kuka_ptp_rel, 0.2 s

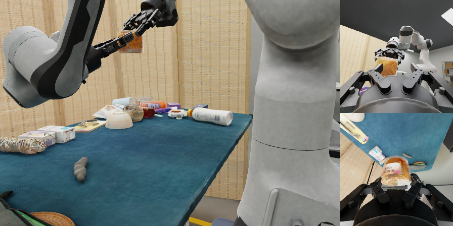R joints 22 -15 -2 -137 57 139 43, 491 12 359, 24 67 -70, -95 32 -3, 80. L joints 2 32 8 -116 -84 50 93, 472 71 338, -27 -86 44, -93 35 10, 85. Camera -22 675 270, 48 -86 -20, -87 -49 0

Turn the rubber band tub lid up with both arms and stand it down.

R: PTP_REL {A1 -0.05, A2 0.02, A3 -0.02, A4 0.11, A5 -0.10, A6 -0.35, A7 0.13}
R: GRIP(66.0)
L: PTP_REL {A1 0.41, A2 1.17, A3 -1.05, A4 0.29, A5 -2.05, A6 -0.45, A7 1.56}
